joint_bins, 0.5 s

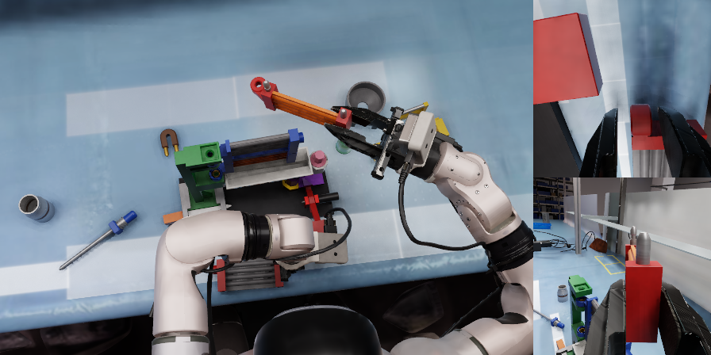R joints -45 -74 23 -9 82 4 32, 329 -77 338, 48 87 13, 87 -49 8, 19. L joints -90 14 -93 2 -84 71 3, 201 -15 19, 0 0 -100, -100 2 0, 29. Camera 86 37 952, 28 -3 -96, -10 -100 0

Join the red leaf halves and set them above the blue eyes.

128 128 128 128 128 128 128 0 127 128 129 127 127 129 128 0
